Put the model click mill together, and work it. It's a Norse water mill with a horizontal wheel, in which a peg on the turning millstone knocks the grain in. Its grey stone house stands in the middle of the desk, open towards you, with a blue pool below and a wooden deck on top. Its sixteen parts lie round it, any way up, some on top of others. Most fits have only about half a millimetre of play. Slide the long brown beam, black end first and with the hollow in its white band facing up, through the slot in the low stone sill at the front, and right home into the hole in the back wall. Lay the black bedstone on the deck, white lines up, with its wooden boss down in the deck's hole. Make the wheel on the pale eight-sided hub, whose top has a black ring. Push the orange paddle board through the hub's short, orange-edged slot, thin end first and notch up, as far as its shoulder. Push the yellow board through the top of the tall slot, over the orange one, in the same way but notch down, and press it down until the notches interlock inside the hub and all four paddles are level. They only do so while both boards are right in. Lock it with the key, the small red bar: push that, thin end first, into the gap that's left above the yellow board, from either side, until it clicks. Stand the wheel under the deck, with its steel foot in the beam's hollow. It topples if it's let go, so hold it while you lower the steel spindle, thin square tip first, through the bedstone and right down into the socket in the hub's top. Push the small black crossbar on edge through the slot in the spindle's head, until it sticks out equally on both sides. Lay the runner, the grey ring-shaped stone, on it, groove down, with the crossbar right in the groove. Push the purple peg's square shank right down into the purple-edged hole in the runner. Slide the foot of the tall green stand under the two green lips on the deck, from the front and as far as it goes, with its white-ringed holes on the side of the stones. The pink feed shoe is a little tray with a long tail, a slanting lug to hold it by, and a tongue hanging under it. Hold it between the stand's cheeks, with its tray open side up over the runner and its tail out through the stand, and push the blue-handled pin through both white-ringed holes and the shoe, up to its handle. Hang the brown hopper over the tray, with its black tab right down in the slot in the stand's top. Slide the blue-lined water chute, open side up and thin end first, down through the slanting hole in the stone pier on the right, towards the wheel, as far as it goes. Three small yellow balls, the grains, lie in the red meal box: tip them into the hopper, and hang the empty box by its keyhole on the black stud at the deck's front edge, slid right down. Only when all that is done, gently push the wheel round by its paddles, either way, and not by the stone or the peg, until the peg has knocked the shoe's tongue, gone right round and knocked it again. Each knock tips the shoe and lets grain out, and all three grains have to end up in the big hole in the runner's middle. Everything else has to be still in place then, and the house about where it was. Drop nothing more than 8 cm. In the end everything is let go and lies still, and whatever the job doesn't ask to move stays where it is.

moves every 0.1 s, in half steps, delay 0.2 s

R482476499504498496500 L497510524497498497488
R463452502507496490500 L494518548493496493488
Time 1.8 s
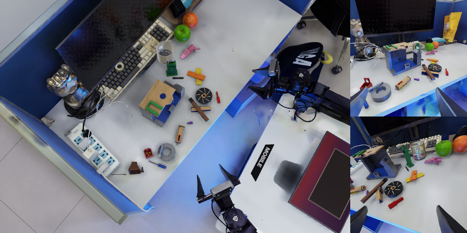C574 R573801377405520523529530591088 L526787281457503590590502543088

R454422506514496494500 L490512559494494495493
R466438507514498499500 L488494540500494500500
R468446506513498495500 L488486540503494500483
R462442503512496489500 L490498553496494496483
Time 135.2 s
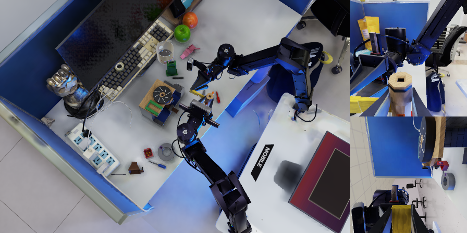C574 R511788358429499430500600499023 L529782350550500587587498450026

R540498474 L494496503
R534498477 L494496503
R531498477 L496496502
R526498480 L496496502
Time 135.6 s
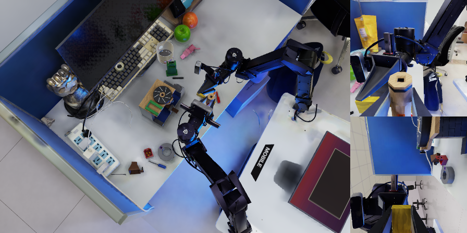C574 R518788354427499431501600498023 L530782350551501586586497449026

R522498482 L496498502
R522500482500494500490 L493498505
R522500479499492499490 L490498505
R520500481499490499490 L487498505500494503490
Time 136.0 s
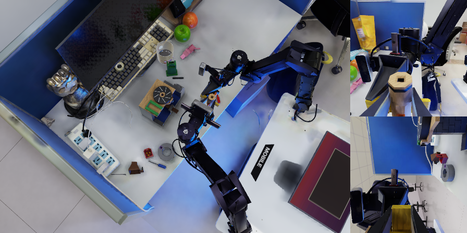C574 R521788353425499433500600498023 L531782349553500585585497447026

R517502481499490499490 L486498506499492501490
R512500481499488499490 L487500505499494501490
R508500485501486499490 L487500505499494501490
R504500487501486499490 L489500503500494500490
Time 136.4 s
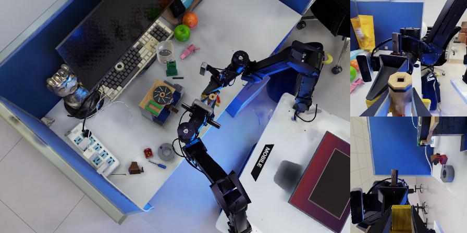C574 R522788353424499435500600498023 L531782349554501584584497446026

R504504490500486500490 L493504502
R502504491500488500490 L494504500
R505502491500490500490
R508502491500492500490
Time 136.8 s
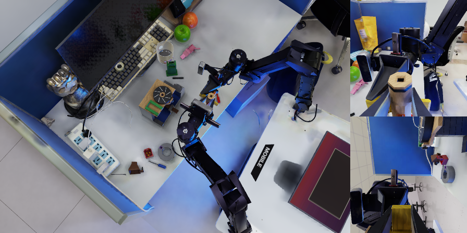C574 R520787354426499433500600499023 L530782350551501586586498449026

R509502490500492500490
R509502490500492500490
R509502490500492500490 L504502498
R511502491500494500490 L504502498
R511502491500494500490 L504502498
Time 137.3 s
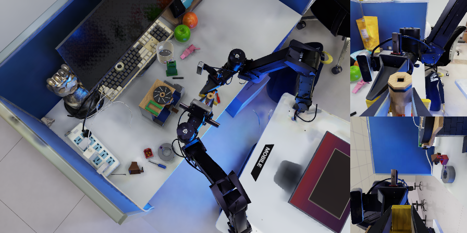C574 R519787354427499432499600499023 L529782350551501586586498449026

R508502491500494500490
R508500491501494499490
R507500493
R505500494
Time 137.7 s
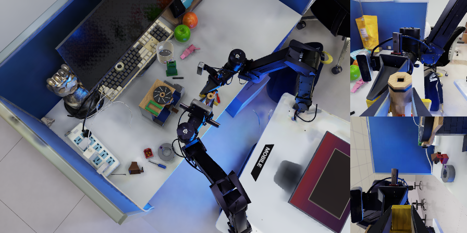C574 R520787353427499431499600499023 L529782350551501586586497449026

R504500496
R503500497
hold
hold
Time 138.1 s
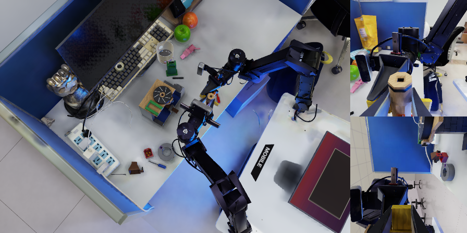C574 R520788353428500431500600500023 L530782350552501586586497448026

hold
hold
hold
hold
